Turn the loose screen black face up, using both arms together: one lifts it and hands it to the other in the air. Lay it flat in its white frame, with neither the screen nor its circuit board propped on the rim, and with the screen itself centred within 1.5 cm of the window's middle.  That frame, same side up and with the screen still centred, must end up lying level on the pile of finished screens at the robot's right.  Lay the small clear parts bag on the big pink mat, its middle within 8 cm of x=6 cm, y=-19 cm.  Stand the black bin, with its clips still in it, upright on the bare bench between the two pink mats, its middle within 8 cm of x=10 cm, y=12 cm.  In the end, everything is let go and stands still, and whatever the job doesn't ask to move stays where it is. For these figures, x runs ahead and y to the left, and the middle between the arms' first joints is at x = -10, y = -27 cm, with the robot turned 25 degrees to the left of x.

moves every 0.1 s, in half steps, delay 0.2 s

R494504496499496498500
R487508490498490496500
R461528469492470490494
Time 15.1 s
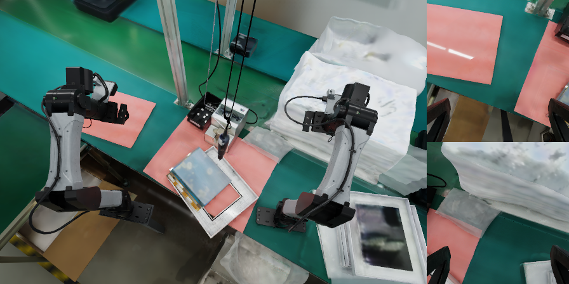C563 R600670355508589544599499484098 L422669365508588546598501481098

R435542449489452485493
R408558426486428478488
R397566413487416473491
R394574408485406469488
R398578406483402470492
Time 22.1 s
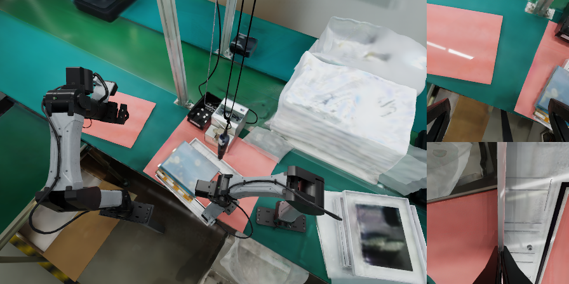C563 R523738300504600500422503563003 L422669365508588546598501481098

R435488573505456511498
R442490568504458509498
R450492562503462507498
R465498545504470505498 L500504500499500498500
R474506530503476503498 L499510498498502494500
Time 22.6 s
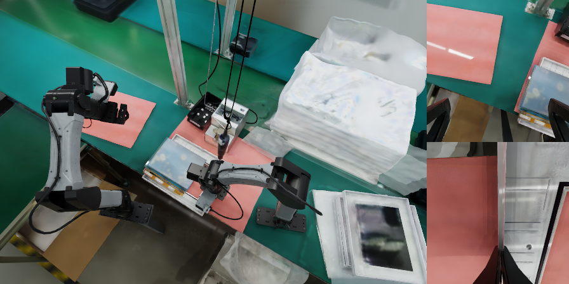C563 R514738312501600501412500547003 L422669365508588546598501481098

R485508517503484501498 L501546491488506477488
R490510513500488500498 L502578484481512460488
R492510512500490500514 L505614476475518439479
R493510509500490500507 L517626473477526423485
R493506509500492500525 L524632475479528413478
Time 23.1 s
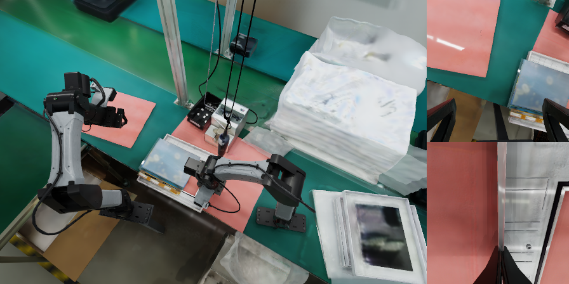C563 R511738315499600502409498540005 L419682362520592534597485483079

R497496508500496500519 L530632479483530407486
R499474507500498500512 L533628480489526405479
R499456507 L530620479493520405485
R500432506 L526608480497514410479
R500412506 L521598483500510418487
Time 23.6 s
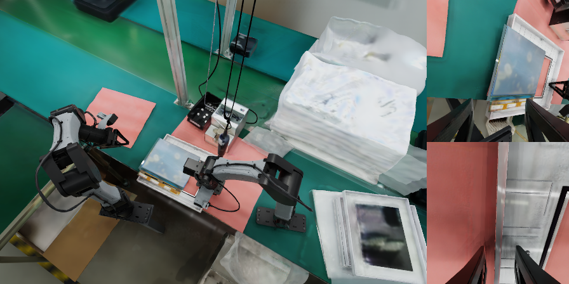C563 R510738316499600502407499537030 L420717353574567506567427487041

R506418504 L518562490507506439492
R510430502 L513530495510502457500
R513454501 L510496502513498475500
R513468501 L509482505508496484500
R508472503 L508480503503494486500
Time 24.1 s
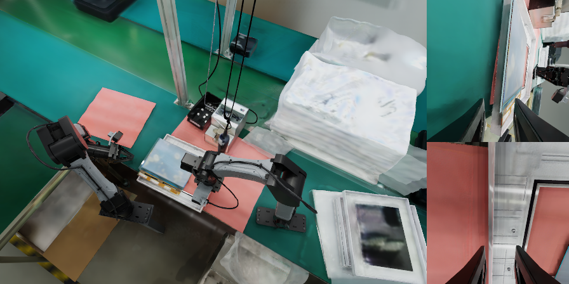C563 R509730316499600502407498537030 L421731350590543501543411485030

R504472505 L507480501499494487500
R502472506 L507482501496494486500
R500472506 L506482500495494487500
R500474506 L507484497493494488500
R502482504 L506486498494496492500
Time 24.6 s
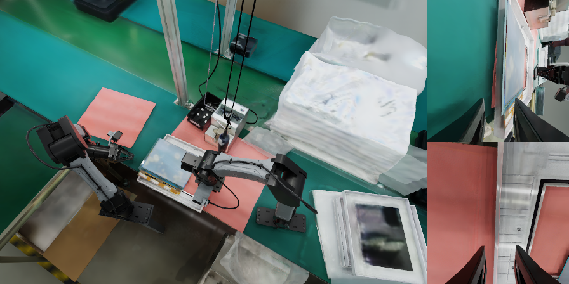C563 R510728316500600502407499537030 L422730351591540504540410482030

R503492501 L504490498496498495500
L504494498
hold
hold
hold
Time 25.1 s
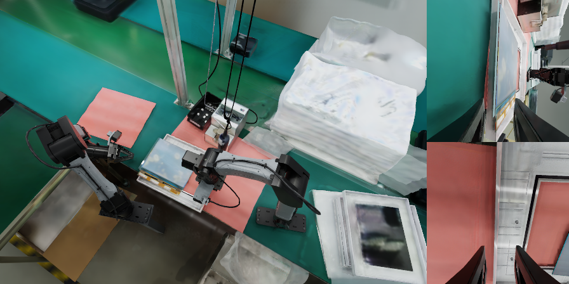C563 R511726316499600502407499537030 L422729351593537504538409485030

hold
R500492500500506504500 L505504502
R503484497498512510500 L510506504500504500500
R511452491490534528500 L528514514500508500500
R522426484483552542500 L545522525501512502500
R529406477477568553500 L560528534501514502500
R526400474472574562500 L560530540503512503500
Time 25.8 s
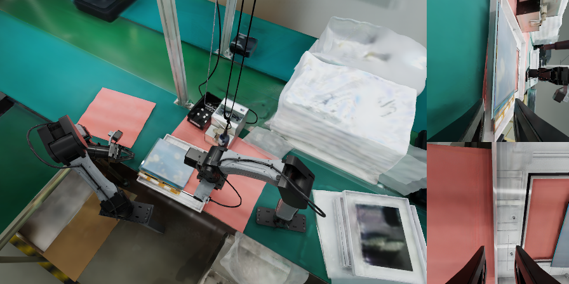C563 R512720316489599500413490547030 L426729351593536500536408485030

R522402469466578564506 L554528536506506504500
R518404471462578566506 L548522532506502504500
R514400472459578567505 L545514525506498504500
R514398477458576570500 L543510515505496502500
R514394481456574572500 L531496513508496503487
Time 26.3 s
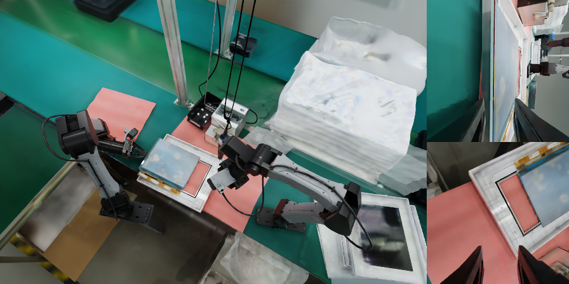C563 R521695311445584504459469586036 L438734355593536492535408484030

R514392486455572575500 L520482516510496504487
R511396491456566572500 L512460519512496504485
R509402496458562570500 L514444514512496502491
R499430503465544551500 L516438506509498501486
R491456510473530535500 L518436501504498500491
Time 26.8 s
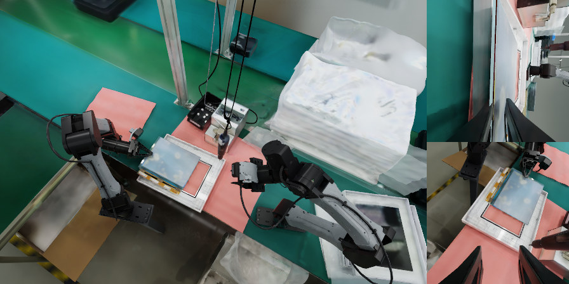C563 R527675306420557520508478597037 L442731356592538493536408483009

R483480516482518520500 L515446500
R483488516491510515500 L509458501
R485490515496508512500 L505452502
R486490514499506509500 L502440504506500504498
R486490514501504508500 L500442506507502506498
